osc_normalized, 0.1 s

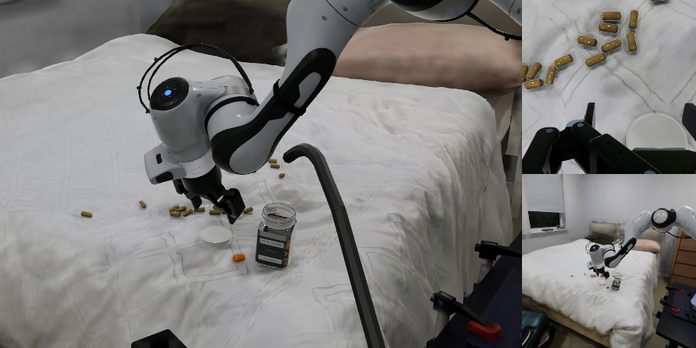R 722 -22 65, 14 -49 -86, -99 -6 -13, 83. Camera -73 971 687, 52 -76 -39, -82 -57 0

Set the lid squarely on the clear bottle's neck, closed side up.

[-0.011, 0.023, 0.006, 0.101, -0.001, -0.023, -0.90]
